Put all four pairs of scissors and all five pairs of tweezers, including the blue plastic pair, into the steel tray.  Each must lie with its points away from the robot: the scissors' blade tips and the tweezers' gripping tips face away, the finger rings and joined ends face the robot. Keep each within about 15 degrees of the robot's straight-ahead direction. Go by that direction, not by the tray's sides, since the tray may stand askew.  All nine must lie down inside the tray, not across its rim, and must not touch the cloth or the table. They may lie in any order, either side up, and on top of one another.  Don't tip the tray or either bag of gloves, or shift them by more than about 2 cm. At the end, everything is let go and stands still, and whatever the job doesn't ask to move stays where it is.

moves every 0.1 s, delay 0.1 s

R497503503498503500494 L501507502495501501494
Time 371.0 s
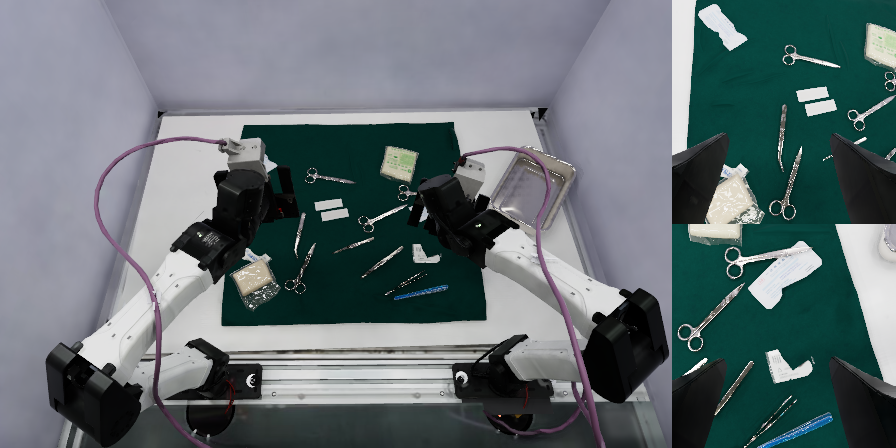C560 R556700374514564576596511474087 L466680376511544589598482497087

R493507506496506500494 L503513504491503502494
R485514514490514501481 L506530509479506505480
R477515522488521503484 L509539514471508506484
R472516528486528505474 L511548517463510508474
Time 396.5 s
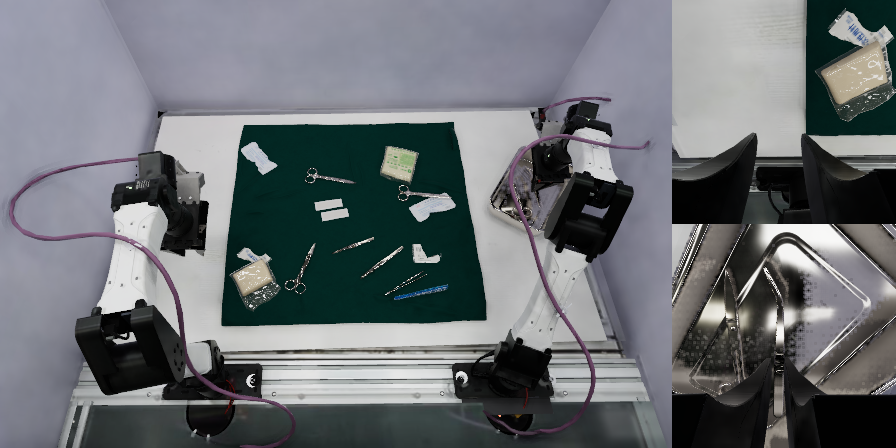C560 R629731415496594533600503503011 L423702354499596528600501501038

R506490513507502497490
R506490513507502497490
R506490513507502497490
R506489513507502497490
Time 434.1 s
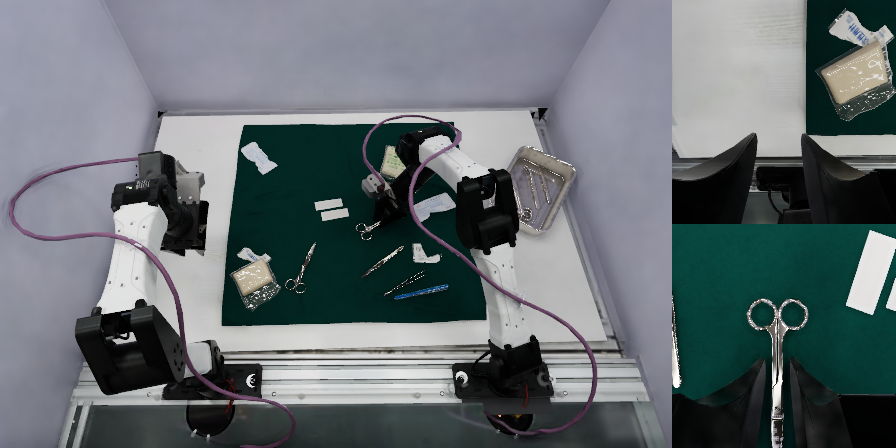C560 R524733388433561458448502586021 L424702354499596528600501501038

R498451504502522497505
R498450505502536495505
R498464506502550493509
R495477516503559492506
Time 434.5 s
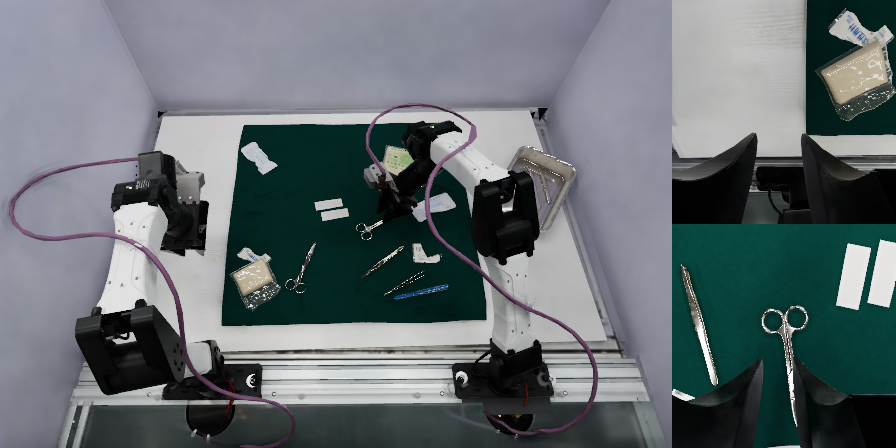C560 R526719385429564471465504594026 L424702354499596528600501501038

R493495526503565490509
R492505531501569489506
R494509533500573490509
R497505535500575490506
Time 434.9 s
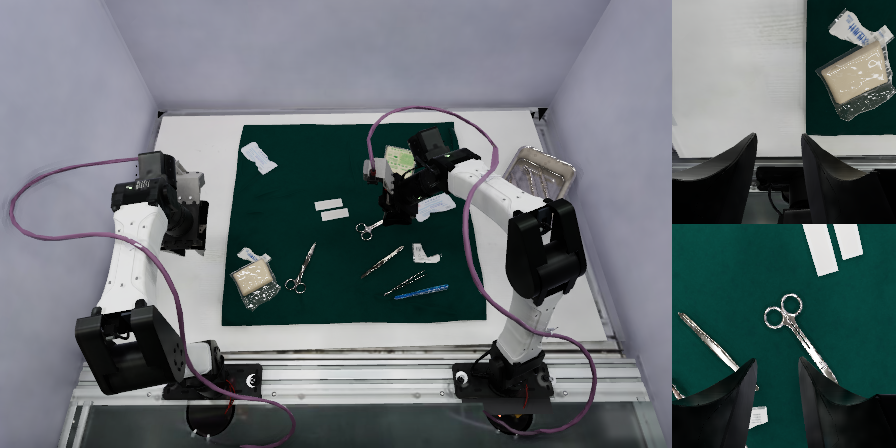C560 R526716383432573507517506598036 L424702354499596528600501501038

R501501535501576492508
R504499533501577493505
R507501527500577494500
R509500525499578494500
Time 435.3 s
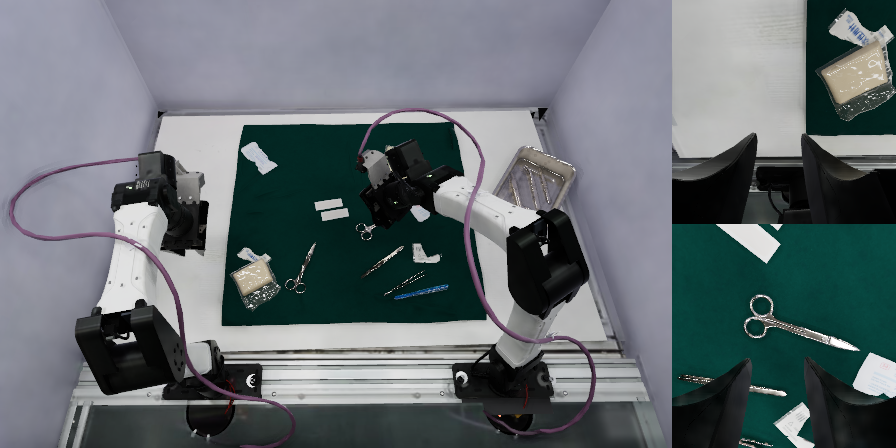C560 R525717385458582539571504570044 L424702354499596528600501501038

R509499524498577495500
R510506522496577495500
R514515513494577496500
R516518507492576496500
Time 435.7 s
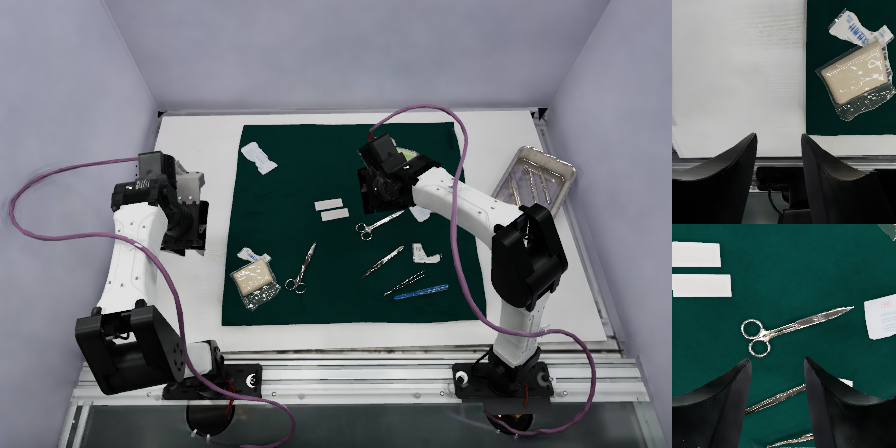C560 R524714390491586550599504512044 L424702354499596528600501501038

R516519504493575497500
R515519502493574497500
R515524500495567496500
R516529498495561496500
